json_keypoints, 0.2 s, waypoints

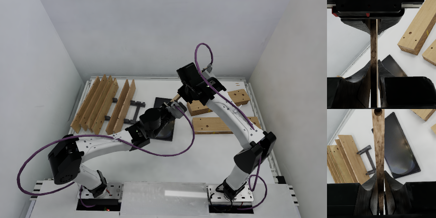R 364 -77 323, 72 2 -70, -49 -70 -53, 8. L 320 -32 303, 83 -55 -3, -49 -70 -53, 8. Camera -178 -6 972, 57 2 -82, 2 -100 -1
{"right": {"points": [277.7, -80.2, 406.9, 370.8, -67.5, 330.9, 357.1, -87.1, 316.1]}, "left": {"points": [220.6, 34.7, 307.2, 313.5, -41.7, 295.9, 327.2, -22.0, 310.8]}}

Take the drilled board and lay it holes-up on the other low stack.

{"right": {"points": [278.2, -79.4, 407.4, 368.9, -70.4, 328.7, 359.0, -84.3, 318.3]}, "left": {"points": [220.5, 34.5, 307.9, 307.8, -49.9, 289.6, 333.0, -13.8, 317.1]}}
